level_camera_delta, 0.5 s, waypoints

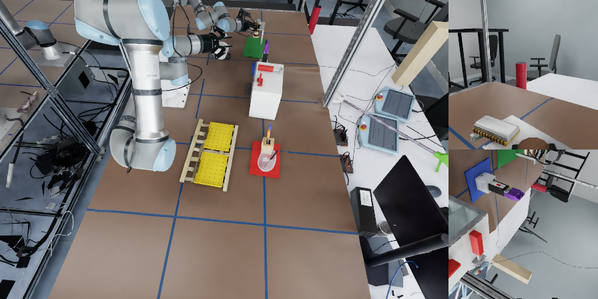R 30 590 1021, 81 23 54, -5 -89 46, 33. L 247 847 1684, 80 26 55, 56 0 -83, 34. Camera 1014, 1 82 57, 100 -1 0

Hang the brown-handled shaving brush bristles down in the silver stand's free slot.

R500499499500500500501 L499501501500500500515
